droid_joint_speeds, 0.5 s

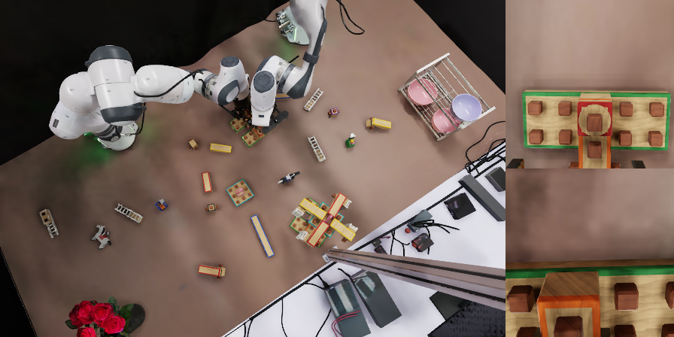R joints 37 37 33 -116 -58 140 -74, 241 30 42, 27 2 -96, -10 99 -1, 32. L joints -29 19 -28 -118 13 134 -70, 334 50 148, -1 0 -100, 11 -99 0, 66. Camera 724 -233 1329, -19 12 -97, 53 85 0

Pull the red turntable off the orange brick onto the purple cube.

[0.00, 0.00, 0.00, 0.00, 0.00, 0.00, 0.00, 1.00, -0.01, 0.02, 0.00, 0.01, 0.01, 0.00, -0.02, 0.25]
